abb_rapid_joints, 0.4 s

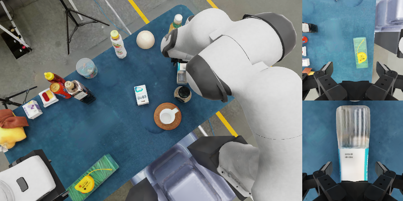R joints 5 58 -18 -108 41 148 128, 511 -394 44, -14 10 -98, 61 79 -1, 85. L joints 0 -41 0 -153 0 112 44, 331 252 514, 1 -1 -100, -100 -2 -1, 85. Camera 276 -6 985, 17 -12 -98, -57 -82 0
T_ROB_R: MoveAbsJ [5.1,57.7,-18.3,-107.7,41.2,148.2,128.2], vmax, fine, tool0;
T_ROB_R: g_MoveTo 84.6;
T_ROB_L: MoveAbsJ [0.4,-41.1,0.5,-153.0,-0.1,112.1,44.4], vmax, fine, tool0;
T_ROB_L: g_MoveTo 84.9;

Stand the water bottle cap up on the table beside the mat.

T_ROB_R: MoveAbsJ [4.6,59.5,-18.2,-105.8,41.7,148.0,127.1], vmax, fine, tool0;
T_ROB_R: g_MoveTo 84.9;
